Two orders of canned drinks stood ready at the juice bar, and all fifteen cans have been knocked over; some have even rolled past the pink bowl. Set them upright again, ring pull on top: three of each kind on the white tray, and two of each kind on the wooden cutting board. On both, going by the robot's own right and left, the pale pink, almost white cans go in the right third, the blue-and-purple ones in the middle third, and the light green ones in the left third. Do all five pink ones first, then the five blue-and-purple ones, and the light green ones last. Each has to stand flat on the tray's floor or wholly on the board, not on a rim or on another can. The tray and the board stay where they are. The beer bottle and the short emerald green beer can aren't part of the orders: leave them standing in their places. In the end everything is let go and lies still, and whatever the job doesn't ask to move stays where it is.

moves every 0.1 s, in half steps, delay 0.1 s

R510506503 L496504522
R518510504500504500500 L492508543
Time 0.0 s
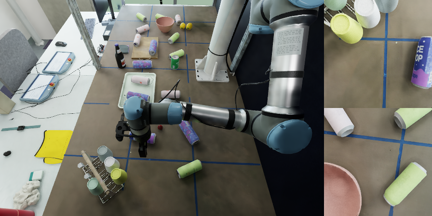C555 R497699718510599498491503600088 L479688327503600498502502600088

R539522508502514498500 L483518594
R553530511504526498500 L475526637500502498500
R568538513507546493500 L467534678500504496500
R578542516511562491500 L464538705499506494500
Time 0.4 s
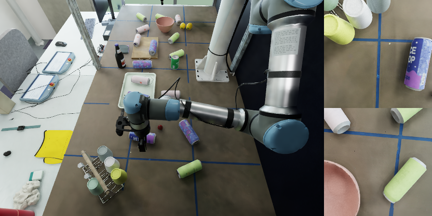C555 R501701719510599498496502600088 L478690336503600498501502600088

R580544516513578487500 L461542721501506492500
R580542516515588485500 L462544731501508490500
R578542516512594483500 L463544735501508488500
R576540515512600481500 L463546737501510488500
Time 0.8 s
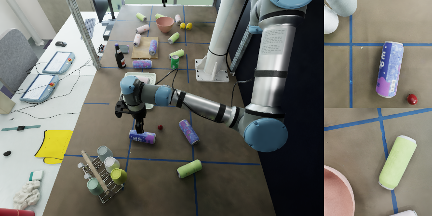C555 R510706721515599499526497597088 L473695361507600498504502600088

R574540513510602479500 L463544737501510486500
R572540513508602477500 L463546737501510486500
R572540513506602475500 L463546735498510484500
R572538513504602476500 L463546735498512484500
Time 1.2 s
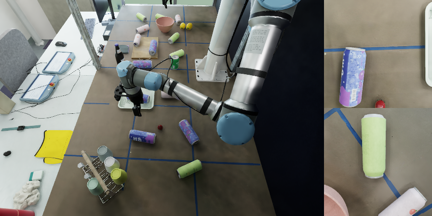C555 R519711723522597495563489577088 L468701389512599498508501600088

R574540515500602476500 L463546735498512482500
R576540515498600478500 L463546737498512482500
R576542517496592480500 L463546737498512482500
R576544515494586480500 L463544737498510484500
